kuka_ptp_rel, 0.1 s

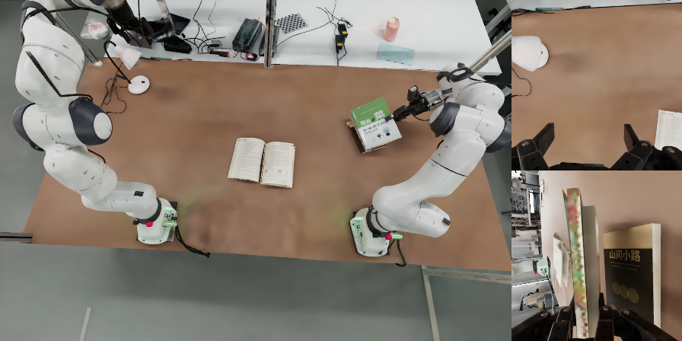R joints -25 44 -7 -87 40 79 -61, 524 -636 136, -25 83 -50, 16 -48 -86, 27. L joints 0 7 -1 -80 -2 90 4, 599 521 491, 6 -5 -100, -7 -100 5, 87. Camera -179 16 1190, 34 2 -94, 5 -100 0

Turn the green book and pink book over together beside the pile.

R: PTP_REL {A1 0.01, A2 0.09, A3 0.02, A4 -0.01, A5 0.01, A6 0.07, A7 -0.02}
R: GRIP(0.0)
